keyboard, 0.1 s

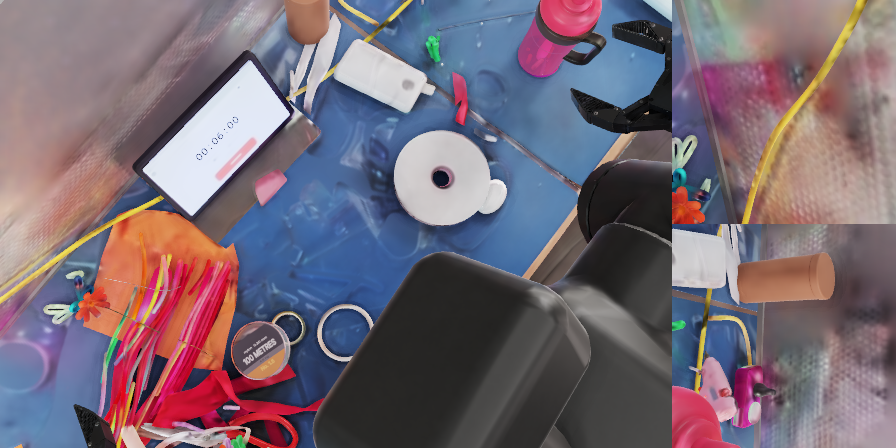R 335 998 398, -75 41 52, 56 -1 83, 103. L -377 1017 -89, -47 56 68, 82 0 57, 103. Camera 1214, 0 99 17, 100 0 0

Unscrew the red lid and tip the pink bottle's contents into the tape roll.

R> d9 f7 w4 i1 e1 j1
